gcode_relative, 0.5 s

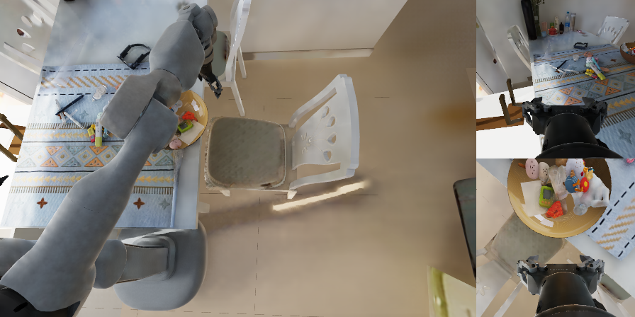R 635 -406 84, -3 6 -100, 75 66 1, 102. L 300 340 133, 78 -22 -59, -28 -96 -1, 102. Camera 151 -565 860, 25 5 -97, 1 -100 -5

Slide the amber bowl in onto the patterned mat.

T1 G91 G1 X5.8 Y2.2 Z-1.8 A-1.1 B0.1 C2.0 S101.8
